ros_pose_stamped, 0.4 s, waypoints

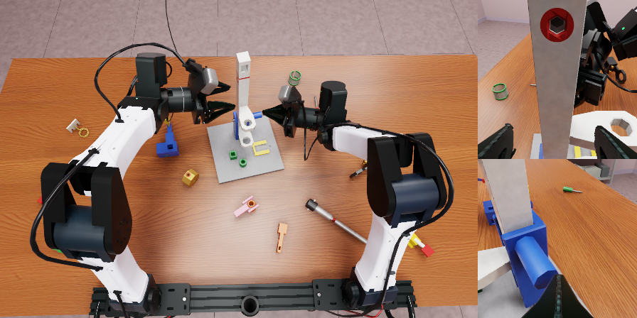R 472 -58 114, 32 91 -26, 94 -33 -1, 0. L 450 49 225, 21 -94 -25, -98 -22 0, 55. Camera 58 35 795, 37 -1 -93, -2 -100 1
right_pose: {position: {x: 0.4722, y: -0.0576, z: 0.1144}, orientation: {x: -0.650, y: -0.454, z: -0.495, w: 0.356}}
right_gripper: {position: 0.0000}
left_pose: {position: {x: 0.4495, y: 0.0492, z: 0.2254}, orientation: {x: 0.616, y: -0.496, z: 0.477, w: 0.382}}
left_gripper: {position: 0.0545}

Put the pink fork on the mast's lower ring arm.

right_pose: {position: {x: 0.4694, y: -0.0652, z: 0.1155}, orientation: {x: -0.649, y: -0.454, z: -0.496, w: 0.355}}
left_pose: {position: {x: 0.4461, y: 0.0527, z: 0.2283}, orientation: {x: 0.625, y: -0.492, z: 0.483, w: 0.367}}
left_gripper: {position: 0.0502}
